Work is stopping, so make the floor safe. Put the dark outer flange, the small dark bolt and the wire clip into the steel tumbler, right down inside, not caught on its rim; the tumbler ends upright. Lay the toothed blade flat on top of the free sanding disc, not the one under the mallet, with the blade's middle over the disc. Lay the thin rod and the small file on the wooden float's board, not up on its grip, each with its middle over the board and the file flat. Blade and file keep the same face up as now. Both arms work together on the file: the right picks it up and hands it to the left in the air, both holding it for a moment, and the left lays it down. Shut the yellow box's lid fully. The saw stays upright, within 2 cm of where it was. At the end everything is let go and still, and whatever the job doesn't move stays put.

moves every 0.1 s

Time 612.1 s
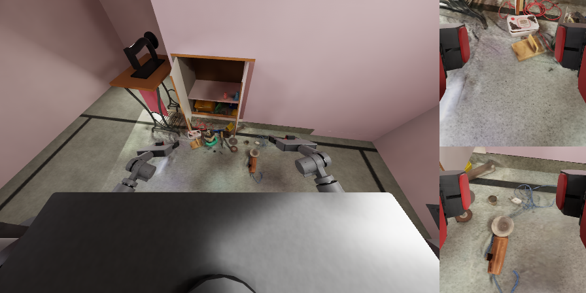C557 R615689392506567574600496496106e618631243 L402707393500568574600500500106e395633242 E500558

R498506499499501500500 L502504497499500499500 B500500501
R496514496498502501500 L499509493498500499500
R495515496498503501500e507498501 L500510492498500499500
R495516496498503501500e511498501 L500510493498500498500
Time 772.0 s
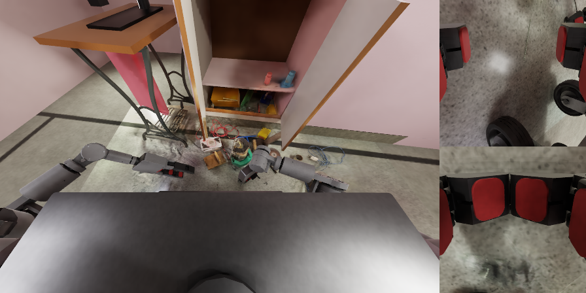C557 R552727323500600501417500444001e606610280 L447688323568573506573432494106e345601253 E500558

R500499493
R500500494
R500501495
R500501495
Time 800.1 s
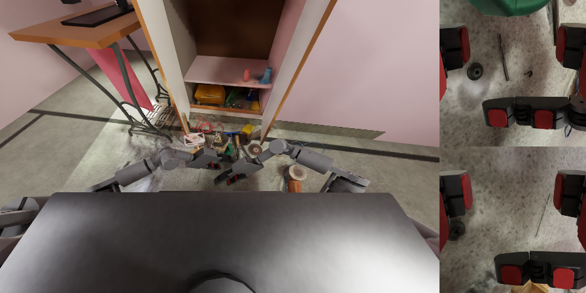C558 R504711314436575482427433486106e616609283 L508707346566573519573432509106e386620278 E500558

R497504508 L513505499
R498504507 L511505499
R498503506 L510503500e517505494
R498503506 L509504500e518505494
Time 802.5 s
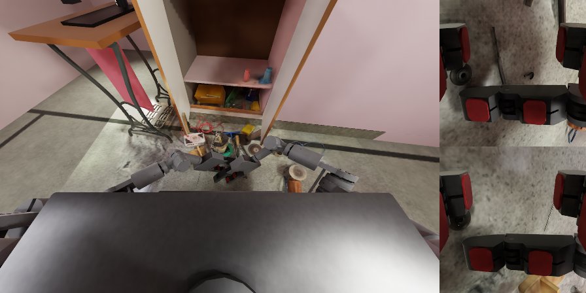C558 R503717320436575482426434486106e608608286 L518715345566573518573432509106e399623275 E500558

hold
hold
L500500500
R500501500 L500501500
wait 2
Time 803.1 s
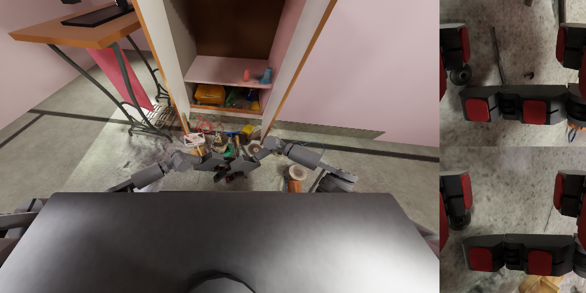C558 R503717320436575482426434486106e608608286 L518715345566573518573432509106e399623275 E500558

hold
hold
R500501500
L500501500
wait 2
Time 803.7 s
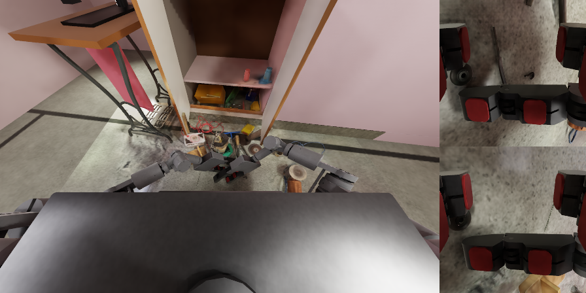C558 R503717320436575482426434486106e608608286 L518716345566573518573432509106e399623275 E500558

hold
hold
L500501500
L500502499
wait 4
L500501500
L500501501
hold
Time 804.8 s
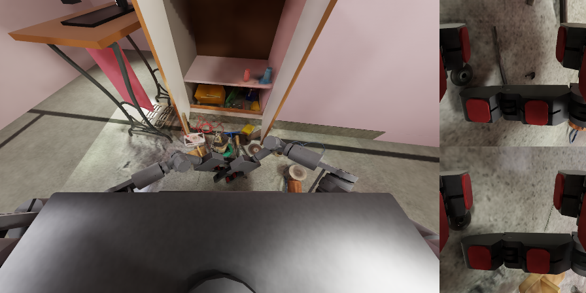C558 R503717320436575482426434486106e608608286 L519716344566573518573432509106e399623275 E500558

hold
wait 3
L501501497
L501501495
L501502494
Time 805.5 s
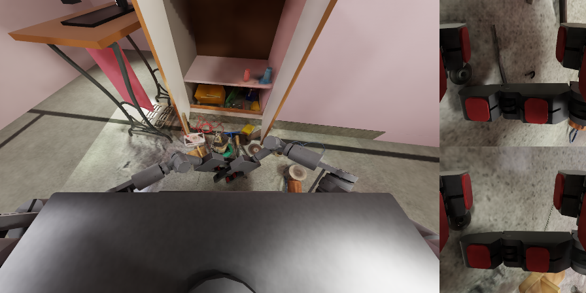C558 R503717320436575482426434486106e608608286 L519716344566573518573432508106e399623274 E500558

L501502493
L501501493
L501500493
L501501493
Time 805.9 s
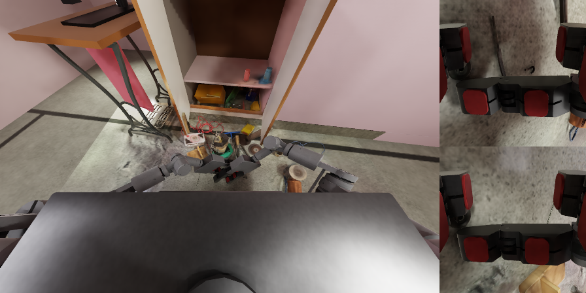C558 R503717320436575482426434486106e608608286 L520716341566573518573432508106e399624272 E500558

L501502494
L500501496
L500500497
R500499500 L500499497
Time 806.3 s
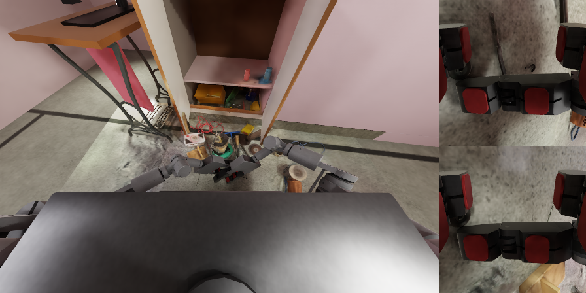C558 R502717319436575482426434487106e608608286 L520716340566573519573432507106e399625271 E500558

L500499498
R500498501 L500499497
R500498501 L500499498
R500498500 L500499498
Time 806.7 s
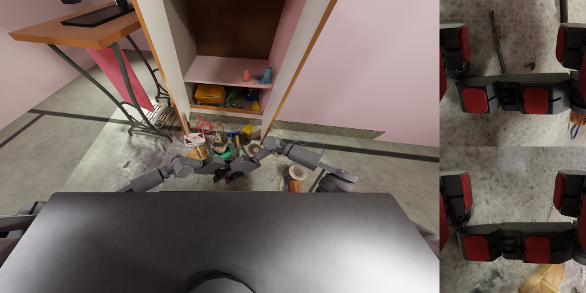C558 R502717319436574482426433487106e608608286 L520716339566573519573432508106e398625270 E500558

R500497500 L500498498
R500496500 L500497499
R500496500 L500496499
R500495501 L500495499e502502496
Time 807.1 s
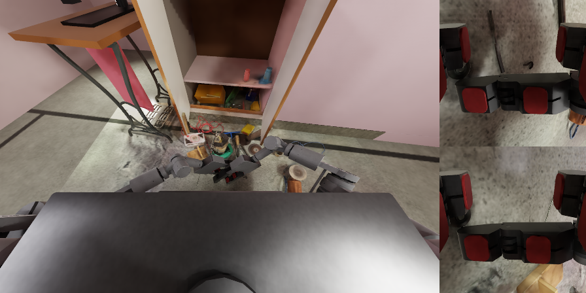C558 R502715319436574481427433487106e609608286 L520714339566573519573432508106e398625270 E500558

R500493501 L500495499e502502496
R500493501 L500495499
R500493501 L499494499
R500495500 L499496499
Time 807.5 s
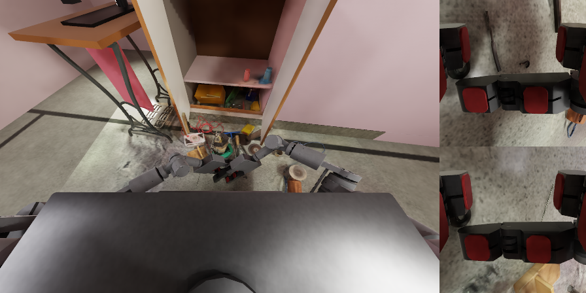C558 R502712319436574481426433487106e611608287 L519712339566573519573432508106e398626269 E500558

hold
hold
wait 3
B501495500
B503490500
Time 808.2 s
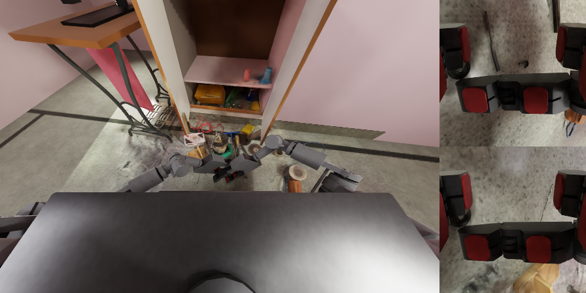C558 R502712319436574481426433487106e612608287 L520711339566573519573432508106e399626269 E500558

B505486500
B507483500
B508482500
B509481500
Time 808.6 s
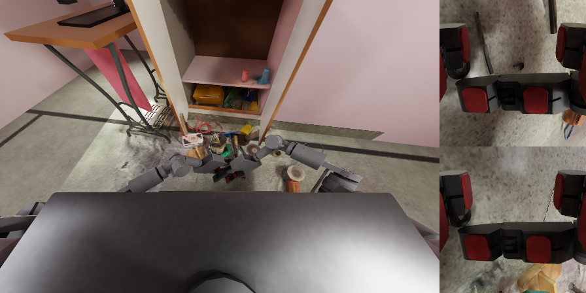C558 R504715315436574481427433486106e613610284 L521714336566573519573432509106e401628265 E500558

B509481500
B509481500
B509482500
B509482500
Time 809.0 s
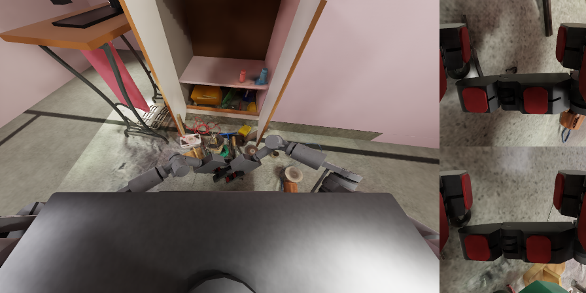C558 R501709319436574481427433486106e610605288 L518708340566573519573432509106e398623269 E500558

B509482500
B509482500
B509482500
B509482500
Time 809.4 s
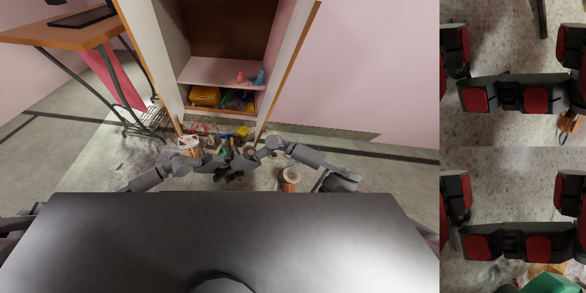C557 R502712319436574481427433487106e611607287 L519711340566573519573432508106e398625269 E500558

B509482500
B509482500
B509482500
B509482500
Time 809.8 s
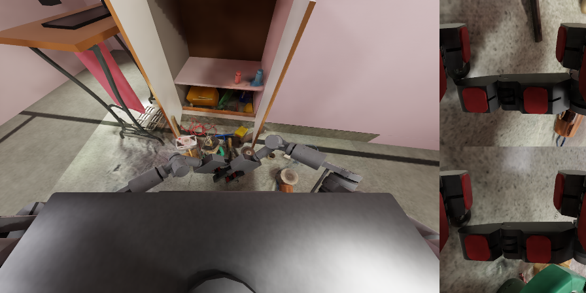C557 R502714320436574481427433486106e611610288 L519713340566573519573432509106e399628269 E500558

B509482500
B509482500
B509481500
B509481500
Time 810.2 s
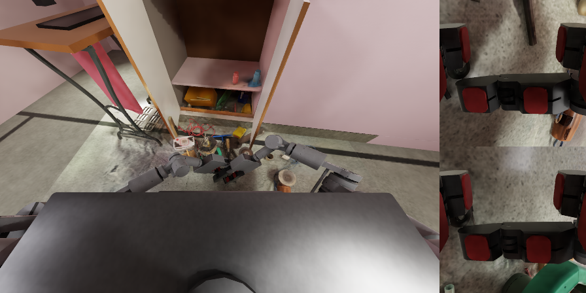C557 R505712317436574481427433486106e614608286 L522711338566573519573432509106e401626267 E500558

B509481500
B509482500
B509482500
B509482500
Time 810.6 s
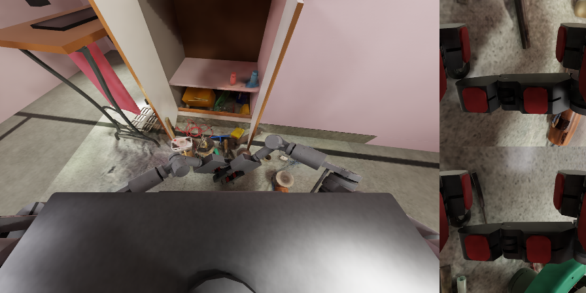C557 R504711320436574481427433487106e614606288 L522710340566573519573432508106e401624270 E500558

B508482500
B509482500
B509482500
B509482500
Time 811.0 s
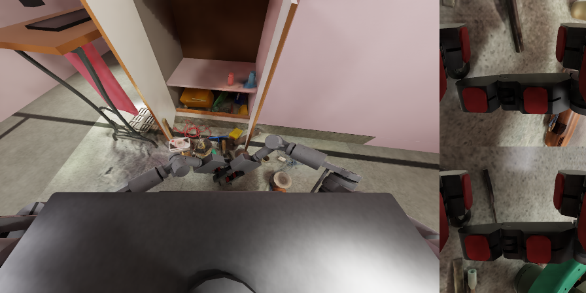C558 R506714318436574481426433487106e615609286 L523713339566573519573432508106e402627269 E500558

B509482500
B509482500
B509482500
B509482500
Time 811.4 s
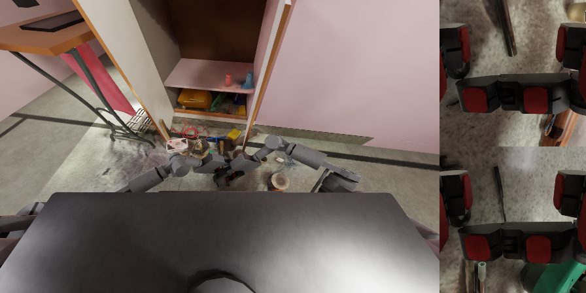C558 R503715317436574481427433486106e612611286 L520715337566573519573432509106e400629266 E500558

B509482500
B509481500
B509481500
B509481500
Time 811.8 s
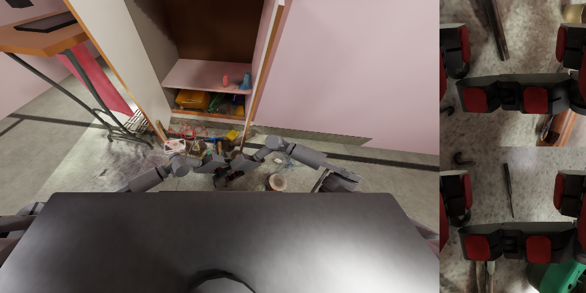C557 R504713316436574481427433486106e613609285 L521712337566573519573432509106e401627266 E500558

B509482500
B509482500
B509482500
B509482500
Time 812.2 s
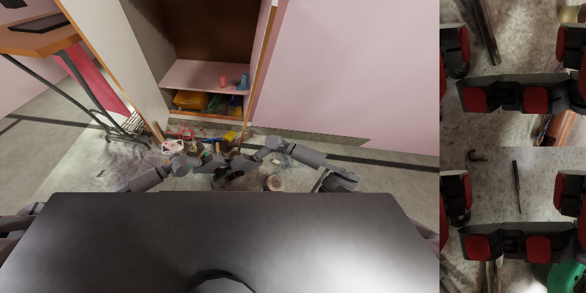C558 R501712315436574481427433486106e610607284 L518711336566573519573432509106e398626265 E500558

B509482500
B506486500
B504491500
B503495500
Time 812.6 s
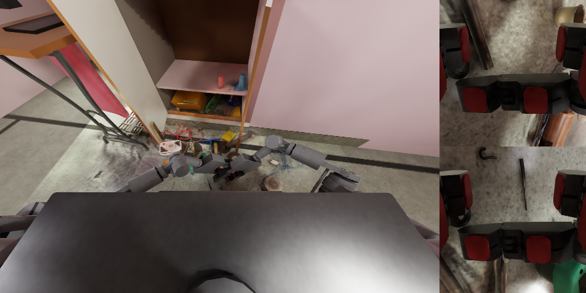C558 R501712315436574481427433486106e610607284 L518711336566573519573432509106e397625265 E500558

hold
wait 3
B502495500
B503490500
B503486500
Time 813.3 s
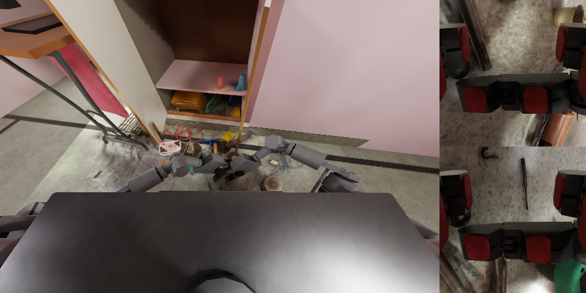C558 R507714316436574481427433487106e616609284 L524713336566573519573432508106e403627266 E500558

B504483500
B504482500
B505482500
B505482500
